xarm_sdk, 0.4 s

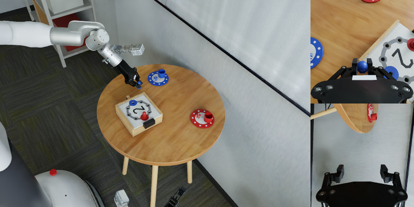R 453 -399 114, 85 35 -39, 38 9 92, 65. L 588 111 114, 45 -44 -78, -70 -72 1, 15. Camera 223 -614 911, 35 56 -75, 86 -51 2
right.set_servo_cartesian([453.3, -399.2, 113.8, 112.8, -3.2, 110.9])
right.set_gripper_position(799)
left.set_servo_cartesian([588.3, 110.6, 113.7, 179.3, -39.2, -43.6])
left.set_gripper_position(182)

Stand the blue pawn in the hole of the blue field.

right.set_servo_cartesian([453.4, -399.2, 114.0, 112.8, -3.2, 110.9])
right.set_gripper_position(806)
left.set_servo_cartesian([555.4, 86.7, 115.3, 179.3, -39.5, -53.4])
left.set_gripper_position(0)
